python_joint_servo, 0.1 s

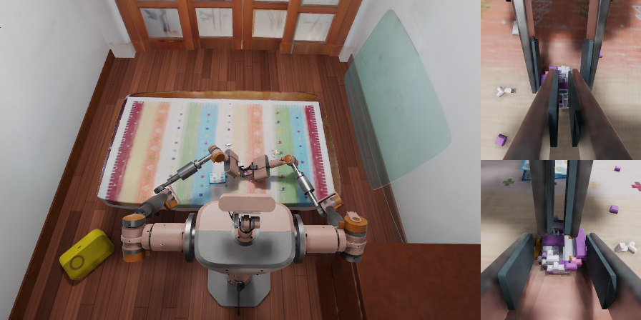R joints 135 -83 -127 -48 85 72 -84, 484 -17 18, -5 82 -57, 100 5 0, 39. L joints -124 -90 146 -79 -48 72 34, 484 -1 45, -3 -55 -84, -100 -2 4, 6. Camera -184 26 1425, 48 -1 -88, 1 -100 2
right.servo_j([2.351, -1.448, -2.217, -0.841, 1.482, 1.253, -1.460])
right.gripper.move(0.039)
left.servo_j([-2.159, -1.576, 2.556, -1.380, -0.833, 1.253, 0.598])
left.gripper.move(0.006)

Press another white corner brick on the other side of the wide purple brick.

right.gripper.move(0.032)
left.servo_j([-2.142, -1.563, 2.561, -1.402, -0.812, 1.240, 0.587])
left.gripper.move(0.001)
